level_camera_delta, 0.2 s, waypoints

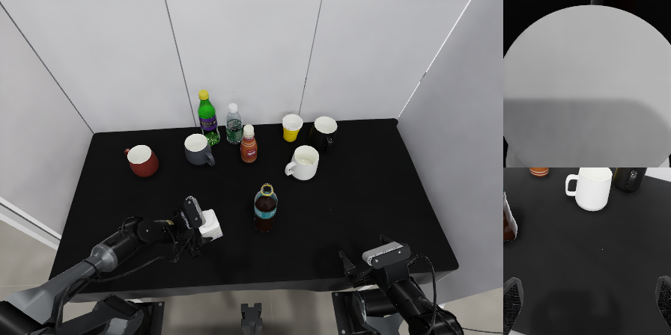R 264 665 213, -20 53 83, 94 -13 31, 100. L -132 774 298, 53 77 34, 44 9 -89, 53. Camera 866, 0 83 55, 100 0 0

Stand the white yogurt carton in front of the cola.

R435483506503444485500 L544434483513527513487
